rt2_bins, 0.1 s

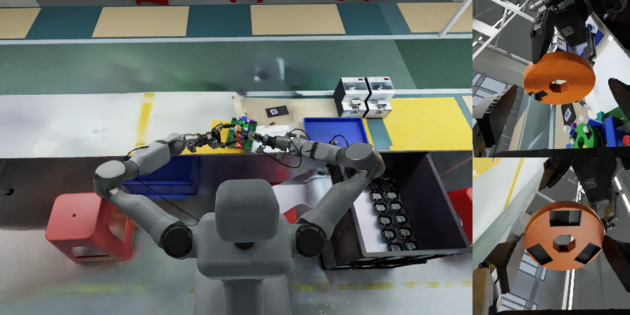R 551 -3 194, 35 94 -1, -46 18 87, 70. L 547 17 195, 28 -95 -11, -51 -4 -86, 82. Camera -160 26 1257, 47 -1 -88, -2 -100 0

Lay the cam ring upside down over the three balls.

0 128 128 128 128 128 128 110 129 126 128 128 128 128 44
